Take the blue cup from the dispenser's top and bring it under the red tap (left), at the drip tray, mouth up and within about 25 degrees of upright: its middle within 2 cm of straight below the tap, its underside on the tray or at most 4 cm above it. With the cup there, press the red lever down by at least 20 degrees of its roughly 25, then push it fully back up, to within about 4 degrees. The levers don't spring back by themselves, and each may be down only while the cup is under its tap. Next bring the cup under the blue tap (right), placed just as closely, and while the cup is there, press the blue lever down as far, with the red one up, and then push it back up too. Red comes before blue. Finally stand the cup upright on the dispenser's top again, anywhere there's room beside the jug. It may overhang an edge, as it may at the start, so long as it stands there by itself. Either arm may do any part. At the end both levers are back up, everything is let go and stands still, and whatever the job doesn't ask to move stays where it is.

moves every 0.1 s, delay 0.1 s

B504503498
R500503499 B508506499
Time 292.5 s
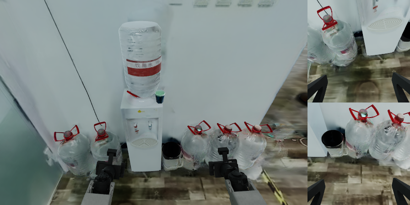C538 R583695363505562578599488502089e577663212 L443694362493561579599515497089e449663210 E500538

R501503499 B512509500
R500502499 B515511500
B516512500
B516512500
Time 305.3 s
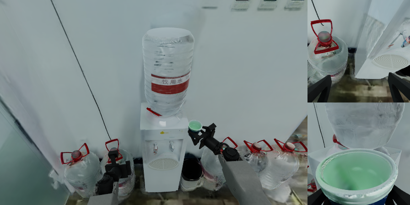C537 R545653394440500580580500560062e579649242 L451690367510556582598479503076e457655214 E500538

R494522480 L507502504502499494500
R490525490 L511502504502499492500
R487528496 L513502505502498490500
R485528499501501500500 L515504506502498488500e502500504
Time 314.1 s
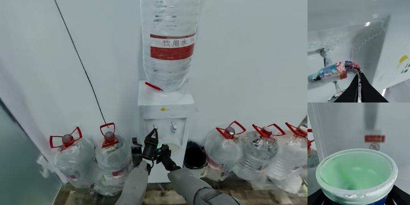C537 R505705407448500585585500552062e550628285 L506660401528464589499407463003e472652248 E500538

L499502500
L499503500
L499503500
L499503500
L499502500
L499502500
L499502500
L499502500
L499502500
L499502500
L499502500
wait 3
L500498502492500500497
L500494503484500500497
L501492503480501500497
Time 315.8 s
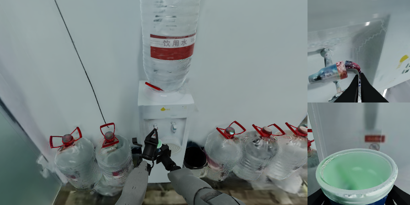C537 R505705407448500585585500552062e550628285 L506660401527469591501405468004e472652248 E500538

L500490505481501500497
L500488505482501500496
L500488506482501500496
L500489505483500499496
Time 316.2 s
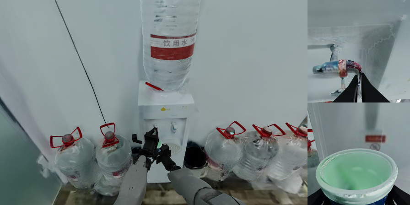C537 R505705407448500585585500552062e550628285 L507659402527497596501400497005e471653243 E500538

L500490504484500499496
L501492503485500499496e497499509
L501494502487501499495e495499510
L501495501493501500495
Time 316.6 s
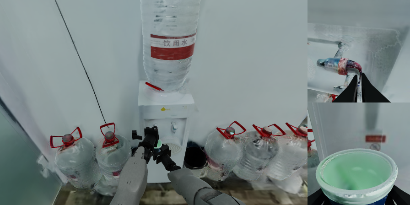C537 R505705407448500585585500552062e550628285 L507658403527521594500402522006e472653245 E500538

L502497501497501500494
L501499499500501499514
L501500497502501499508
L499499493507501500520
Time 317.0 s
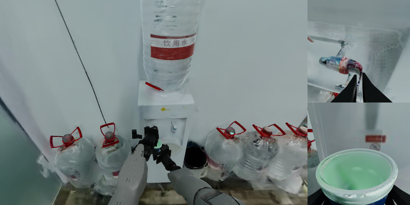C537 R505705407448500585585500552062e550628285 L507658403527525593499403526012e471653245 E500538

L498501488510501500513e488506486
L497500485511501500513e487506483
L495505484509501501507
L497506486507501501500
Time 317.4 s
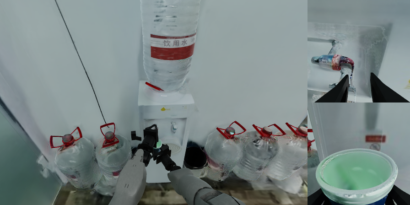C537 R505705407448500585585500552062e550628285 L506655400527511596499401512031e468654241 E500538

L498506488505501501500
L499504492
L500502493502502500500
L501501492503502500500
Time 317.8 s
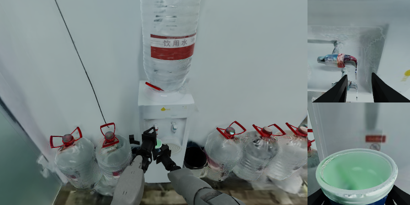C537 R505705407448500585585500552062e550628285 L504656396526505596499400506033e466655237 E500538

L500502491504501500500
L500505490503501500500
L501505493
L502504496
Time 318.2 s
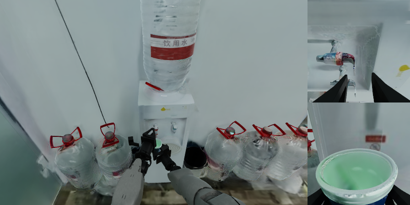C537 R505705407448500585585500552062e550628285 L503656394526501596499400501033e466655235 E500538

L502502499
L502501499
L501501499
hold
L501502499
L501502500
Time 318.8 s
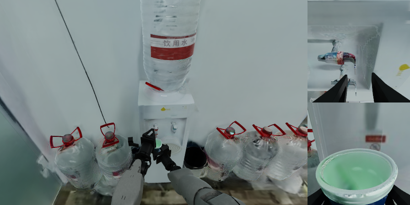C537 R505705407448500585585500552062e551628285 L503656393527500596499400501033e465656234 E500538

L501502500
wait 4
R506501500 L506502500
R513501501 L511502501
R524500502 L519501502
R535500502e531531472 L525501503
R546502500e534529474 L532501503
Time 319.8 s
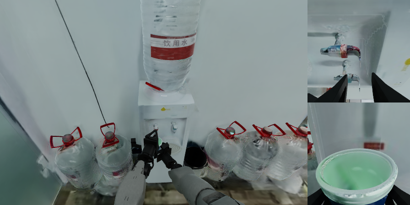C537 R507701409447498585585500553062e554630283 L508658392528501596500400502033e467656234 E500538

R550510496 L535499505
R533510496 L522496505
R527504499 L523496505
R525499501 L529499504
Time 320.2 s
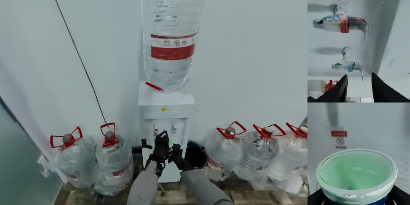C537 R524705408448501585585499552062e564638276 L521659393529501596499400502033e474655237 E500538

R523495504 L532501510e513495517
R520498503 L533498513e511493521
R516501501 L519495513
R508502500 L506494517
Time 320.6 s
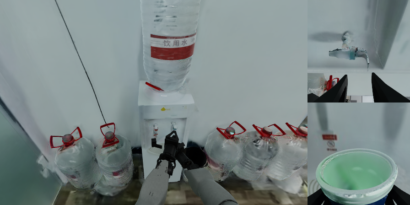C537 R529703409447500585585499553062e568639276 L533661396529502596500400502033e478653242 E500538

R504501499 L506497517
R502500499e504502497 L505499515e497494519
R502501499 L504496513500500500489e494495517
L503495512501501501489
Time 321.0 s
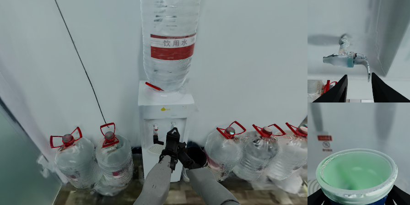C537 R530703409447499585585500553062e569639276 L536661401528502596499400502031e480652247 E500538

R503502500 L497496510501499500494
R502502499 L497499505500499500478
L499498502500499500478e495499504
L499501501500499500492e495499503
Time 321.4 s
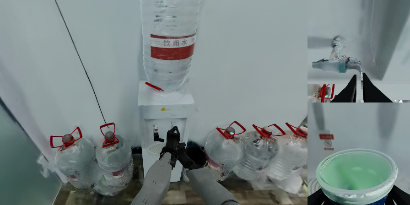C537 R530703409447500585585500553062e569639276 L535659404527499596499400500006e479651250 E500538

L500503501
L499502501
L500502501
L500504500507501501497
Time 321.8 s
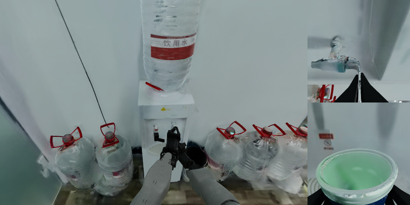C537 R530703409447500585585500553062e569639276 L535659403527499596499400499003e478650251 E500538

L500506498515500501498
L499508498518500500498
L499508498517500500497
L499508499517499501498
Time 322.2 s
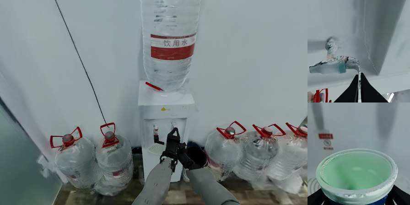C537 R531703409447500585585500553062e569639276 L535660403528479594499402478003e480650253 E500538

L499507500517499500498
L500504501509500500497e502493515
L500502502e497497507
L499500502
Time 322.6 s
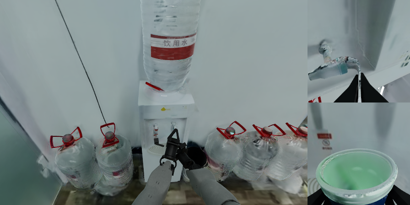C537 R531704409448500585585500552062e569639276 L535661402528461588499408460003e482647258 E500538

L498501501
L499501501
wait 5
L500498502492500501497
L500494503484500501497
L499491505480499500498
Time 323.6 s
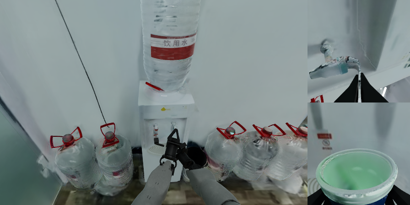C537 R531704409448500585585500552062e569639276 L535661402528468590501406466004e480648257 E500538

L499489505481500499500
L498488506481499499500
L497487507481499499495
L497488507482499499494e492498506
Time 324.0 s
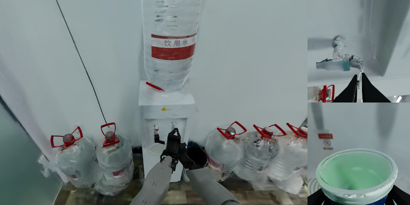C537 R531704409448500585585500552062e569639276 L536660402528496596502400495007e476650252 E500538

L497489506483499498494e492497509
L497491506485500499494
L497493505487500500494
L498496503492500499494
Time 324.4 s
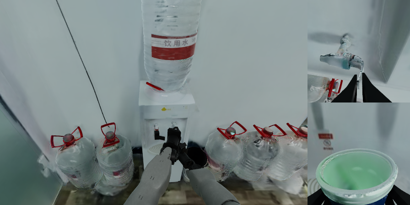C537 R531704409448500585585500552062e569639276 L536659403529520594501402521007e474650254 E500538

L499497502496499499494
L498500501500499499514
L498502499502500499508
L496501494507500499519
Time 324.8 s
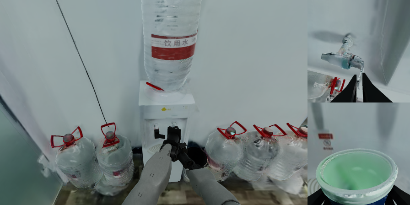C537 R531704409448500585585500552062e569639276 L536660403528525592501403526012e473650254 E500538

L496496490512499499512
L493499482514499499514
L493502476514500500508e486508477
L479503471511500500500e476509471
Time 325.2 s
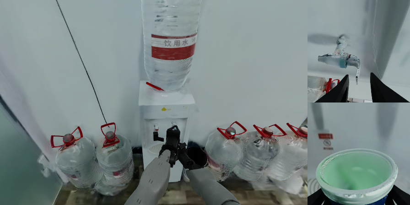C537 R531704409448500585585500552062e569639276 L534658400528510595500401511031e471651249 E500538

L463498469509500500500
L447496473506499499500
L440499476503499500500
L450498482
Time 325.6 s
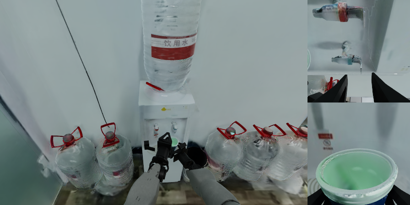C537 R531704409448500585585500552062e569639276 L520659389528502596500400502033e460654238 E500538

L461496488e481501479
L480495494e495501488
L498493496
L507494497
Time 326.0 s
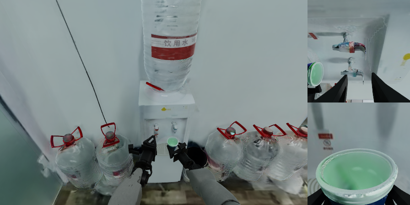C537 R531704409448500585585500552062e569639276 L505660385526503596501400502033e451655231 E500538

L504492499
L500495500
L500497500
hold
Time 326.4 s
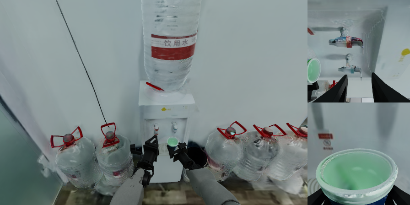C537 R531704409448500585585500552062e569639275 L507659384527501596500400501033e452655230 E500538

hold
R505499493
R509498487500501500500
R517499475
R522503466499503499500
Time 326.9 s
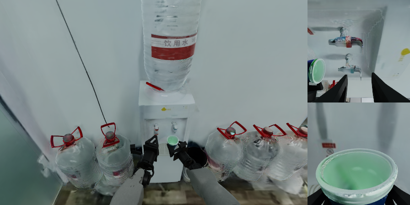C537 R531699408448497585585500552062e572643270 L507659384528501596500400501033e452655230 E500538

R520507468498502499500
R520498469498502499500
R516490479
R519476478502502500500
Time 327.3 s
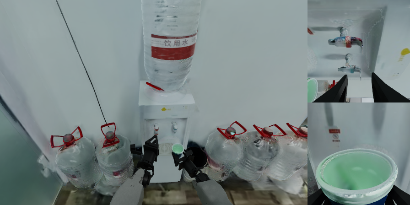C537 R538702395449501586586501551062e581651253 L507659384528501596500400501033e452655230 E500538

R516481485
R517468487501502500500
R518462487498503500500
R515444492501503500500
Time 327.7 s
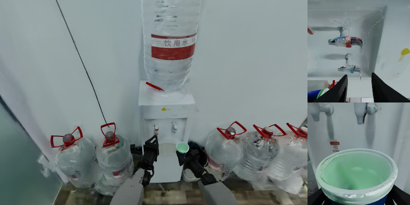C537 R543690390451501587587500549062e588654242 L507659384528501596500400501033e452655230 E500538

R514442499501503500500
R513440504501503500500
R512437504501503500500
R511440502500503500500
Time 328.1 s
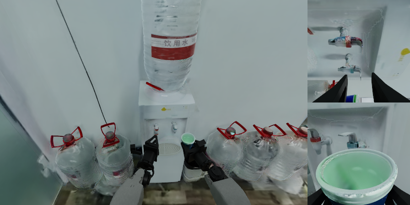C537 R548667389455501589589500545062e594654235 L507659384528501596500400501033e452655230 E500538

R511441502500503500500
R511443502500503500500
R511442502501503500500
R511440503501503500500e500498508
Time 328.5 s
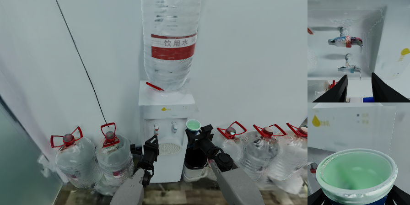C537 R552644390459501591591500541062e597654235 L507659384528501596500400501033e452655230 E500538

R511440503501503501500e499498511
R510436505501503501500
R507436505501503500500
R503443518
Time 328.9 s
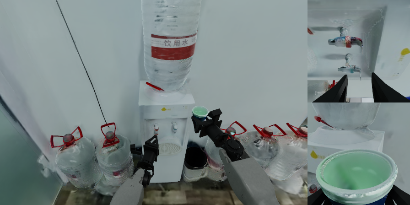C537 R557622391462502593593500538062e598653240 L507659384528501596500400501033e452655230 E500538

R500450532501502501500
R495470539
R490488538
R488500535
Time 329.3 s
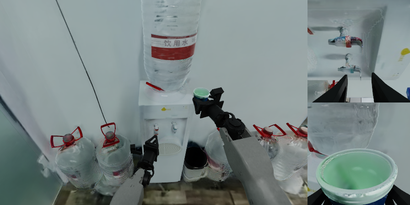C537 R557605403465499594594500535062e595649254 L507659384528501596500400501033e452655230 E500538

R490505523
R493503519
R495503518
R495502518
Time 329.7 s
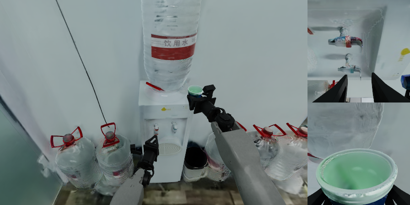C537 R553609412465501594594501535062e592646261 L507659384528501596500400501033e452655230 E500538

R495501515
R495502511
R497501507
R498501504
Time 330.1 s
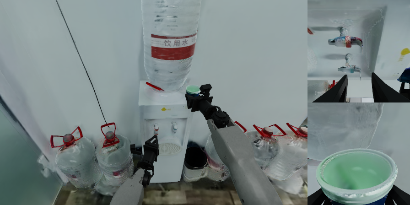C537 R552612418465501594594501535062e590645265 L507659384528501596500400501033e452655230 E500538

R499503503
R498505503
R498505503
R498506503
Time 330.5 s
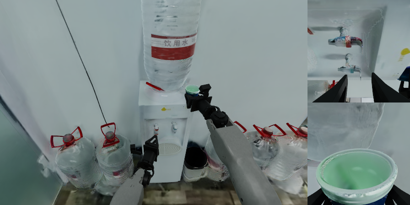C537 R551612419465500594594501535062e589644266 L507659384528501596500400501033e452655230 E500538

R498503502
R498502502
R498502501
R499502500
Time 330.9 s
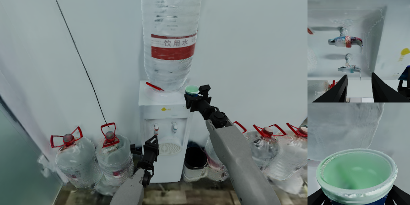C537 R551613419465499594594501535062e589644266 L507659384528501596500400501033e452655230 E500538

R499502500
R499502500
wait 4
R500501500500500499529
R500500500500500500530
R500499500501500500519
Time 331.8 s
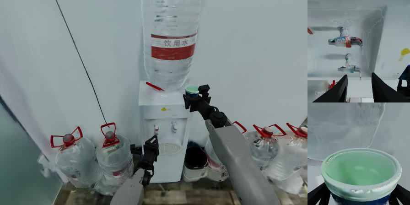C537 R550613420465500594594500535079e589644266 L507659384528501596500400501033e452655230 E500538

R502497500
R502498500
R501498500
hold
R502498495
R504498489
R507499480
